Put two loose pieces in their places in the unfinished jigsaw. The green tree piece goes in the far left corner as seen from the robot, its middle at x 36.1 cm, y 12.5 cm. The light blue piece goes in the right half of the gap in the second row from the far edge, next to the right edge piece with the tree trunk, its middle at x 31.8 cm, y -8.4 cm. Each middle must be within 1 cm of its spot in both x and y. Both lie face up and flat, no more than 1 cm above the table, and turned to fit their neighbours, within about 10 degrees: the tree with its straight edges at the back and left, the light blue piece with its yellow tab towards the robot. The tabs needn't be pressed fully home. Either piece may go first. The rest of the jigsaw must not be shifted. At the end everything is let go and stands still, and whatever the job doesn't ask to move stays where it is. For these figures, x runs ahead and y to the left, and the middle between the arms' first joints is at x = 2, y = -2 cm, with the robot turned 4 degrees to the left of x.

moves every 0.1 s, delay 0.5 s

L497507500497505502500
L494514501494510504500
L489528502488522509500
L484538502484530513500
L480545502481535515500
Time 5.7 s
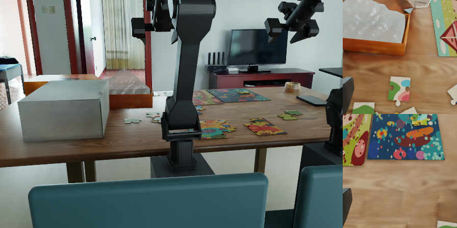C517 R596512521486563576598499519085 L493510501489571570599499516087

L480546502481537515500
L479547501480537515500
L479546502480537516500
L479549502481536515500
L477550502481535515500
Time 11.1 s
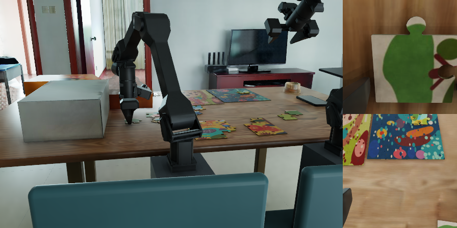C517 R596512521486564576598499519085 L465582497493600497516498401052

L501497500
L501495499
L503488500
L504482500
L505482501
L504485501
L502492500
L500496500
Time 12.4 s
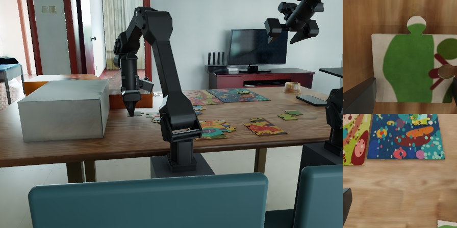C517 R596512521486564576598499519085 L467575497493600496516497401053

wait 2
L509498501
L518497501500501500500
L537496501500502500500
L550495501500503500500
L558495501
L560495501500502499500
L560499502500502499500
L559503502500502499500
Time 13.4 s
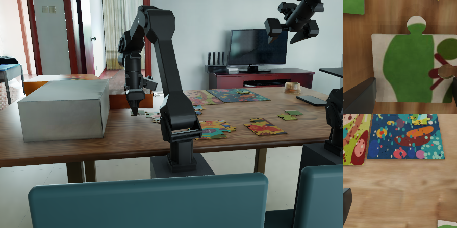C517 R596512521486564576598499519085 L472574497492600496515497401053

L553508501499502499500
L545508501
L529507500500501500500
L517505500
L506503500
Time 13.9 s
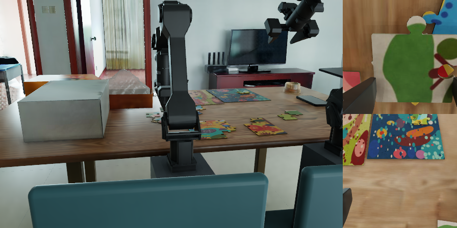C517 R596512521486564576598499519085 L500571497492600497511498401053

L502501500
hold
hold
hold
hold
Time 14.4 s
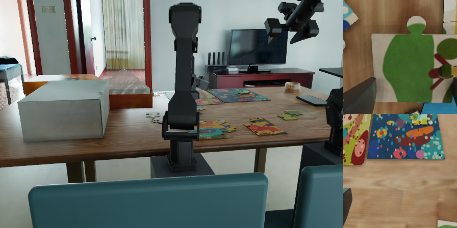C517 R596512521486564576598499519085 L517574498491600497509498400053

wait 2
L500502500500499499500
L500506501500497500500
L500511502500496500500
L500514502500495500500
L501512501500497500500
L501510500
L500507500
L499504500
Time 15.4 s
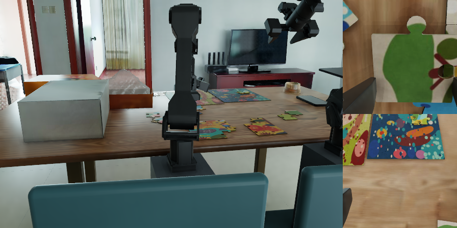C517 R596512521486564576598499519085 L517576498492600497512498401053

hold
hold
hold
hold
L501500500500499500517
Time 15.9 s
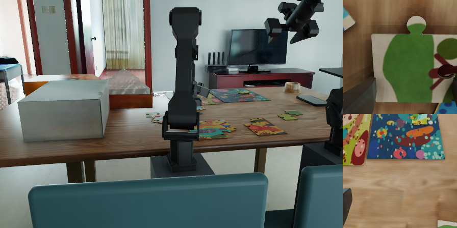C517 R596512521486564576598499519085 L517580499492600497515498401053

L500500500500499500517
L500500500500500500511
hold
hold
hold
hold
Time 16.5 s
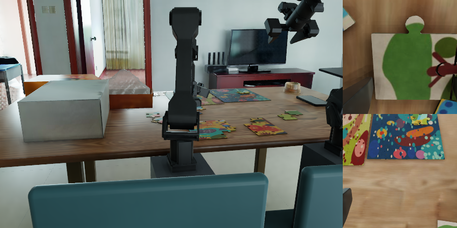C517 R596512521486564576598499519085 L517581499492600497515498401066

L500496500
L500494500
L500481501
L501469501502500500500
L503456506508500499500
L504450509512500498500
L505459510512500498500
L504471507509500499500
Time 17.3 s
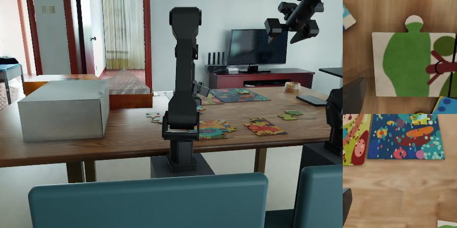C517 R596512521486564576598499519085 L517579499492600497516498401069

L502488503504500499500
L500495502
hold
hold
hold
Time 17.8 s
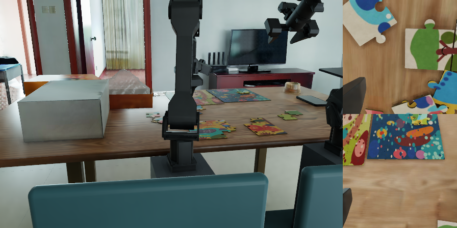C517 R596512521486564576598499519085 L519560502493599511516512402069

hold
L503501504500493499517
L504503508501486497517
L508505518502472494508
L511508526503461492500
L513509531503455491500
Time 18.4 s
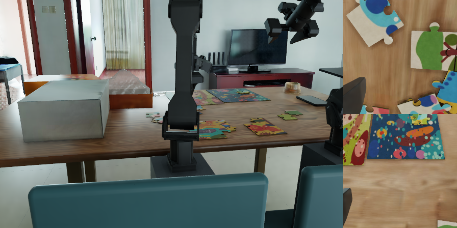C517 R596512521486564576598499519085 L519558503494599514516514402069

L514509530503454490500
L514509530503453490500
L514511530503453490500
L513514531503454490500
L514517531503455491500
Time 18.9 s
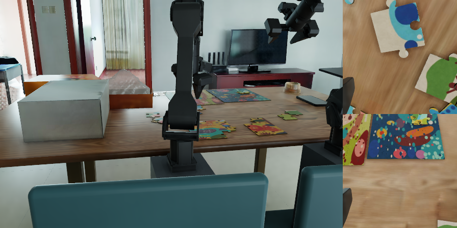C517 R596512521486564576598499519085 L524560513495599514556514418086

L514517530503460492500
L512516527502466493500
L509511520502479495500
L505507513501488497500
L503503505500496499500
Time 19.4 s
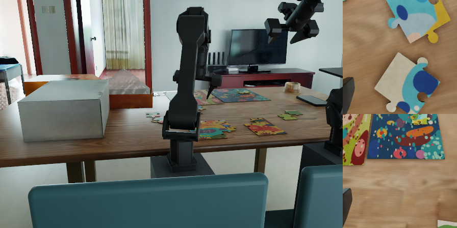C517 R596512521486564576598499519085 L531566532497599516599506485086

L501500502
hold
hold
hold
L501502501501500500481
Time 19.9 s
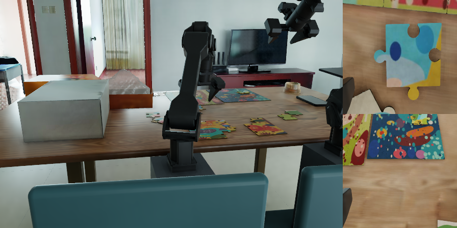C517 R596512521486564576598499519085 L534573544497599517596499527086

L500506501501500500481
L500512501500500500492
L500515502500500501508
L499515502
L499513500
L500507500
L501505500
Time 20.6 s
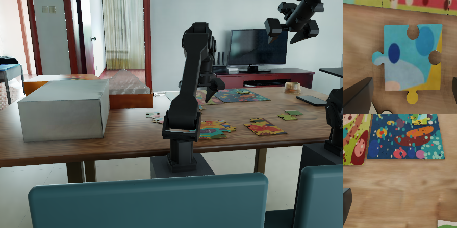C517 R596512521486564576598499519085 L534575544497598517596498528064

L500502500
hold
hold
hold
hold
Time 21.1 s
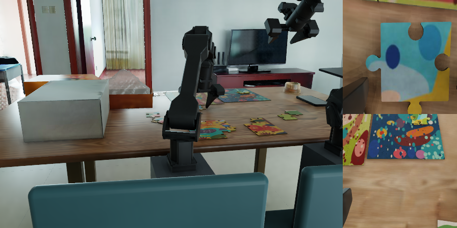C517 R596512521486564576598499519085 L534580544496598517596499528065

L500500500500500500477
L499500500500499500477
L500500500500500500488
hold
L499498500
L499495500
L500487498500499500506
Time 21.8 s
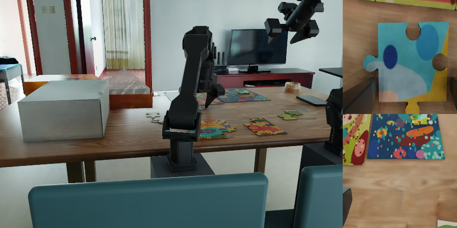C517 R596512521486564576598499519085 L535580544496598518596499528049

L504480496
L505480497
L504484497
L502491499
L501496500
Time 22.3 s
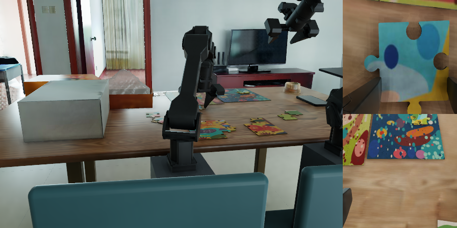C517 R596512521486564576598499519085 L534579544496598517596499528045

L501498501
hold
hold
L501498500
hold
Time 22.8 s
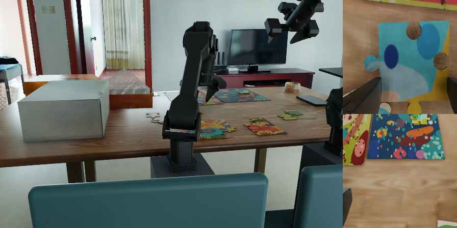C517 R596512521486564576598499519085 L535573543495598517596500529045

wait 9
L505500494500501500500
L510499488500502500500
L522499474499503500500
L530496464499504500500
L536496457500505499500
L536495456500505499500
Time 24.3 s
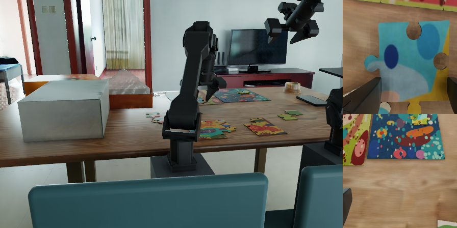C517 R596512521486564576598499519085 L536572543495598517596499529045

L536497455500505500500
L535499455500505500500
L536503456500505499500
L536507456499504500500
L532507461500503500500
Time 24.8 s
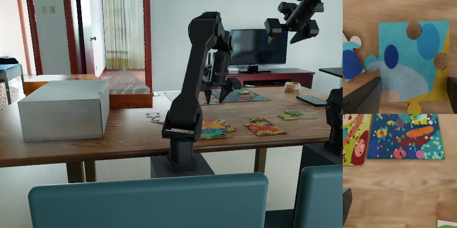C517 R596512521486564576598499519085 L549570527497598517598499522045

L527507467500503500500
L517505479
L510502488
L503501496
hold
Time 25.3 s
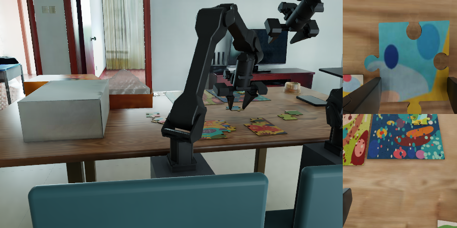C517 R596512521486564576598499519085 L568571502498598517599499513045

hold
hold
hold
hold
hold
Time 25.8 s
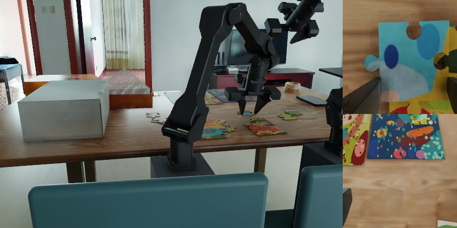C517 R596512521486564576598499519085 L573572496499598518599499512045

hold
L500503500
L501507500
L502512501
L503515500500501500500
L501514500
L501510500
L500506501
L500503500
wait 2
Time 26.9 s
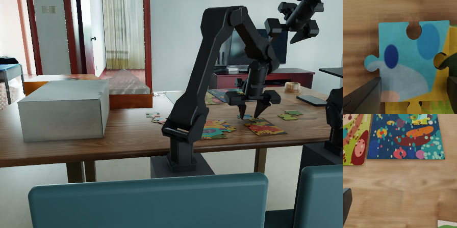C517 R596512521486564576598499519085 L574577496499598518599499512045

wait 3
L500501500500501500517
L499501500500500500517
L500500500500500500511
hold
hold
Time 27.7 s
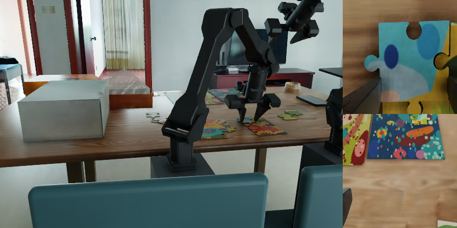C517 R596512521486564576598499519085 L574579496499598518599499511045

hold
hold
L500498500
L499496501
L499486500
